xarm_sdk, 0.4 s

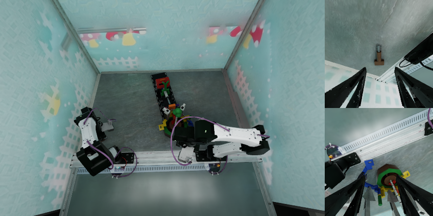R 23 -107 213, 1 14 -99, 33 93 14, 65. L 129 417 84, -9 15 -99, -85 -52 0, 59. Camera -148 6 953, 48 0 -88, -2 -100 -1
right.set_servo_cartesian([22.8, -107.4, 212.5, 172.2, -2.2, 160.8])
right.set_gripper_position(590)
left.set_servo_cartesian([129.3, 417.4, 84.4, 180.0, 9.9, -58.3])
left.set_gripper_position(534)

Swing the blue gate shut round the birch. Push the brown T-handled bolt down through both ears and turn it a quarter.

right.set_servo_cartesian([19.4, -134.0, 179.4, 176.5, 1.2, 168.2])
left.set_servo_cartesian([129.3, 417.4, 84.4, 180.0, 9.9, -58.4])
left.set_gripper_position(543)
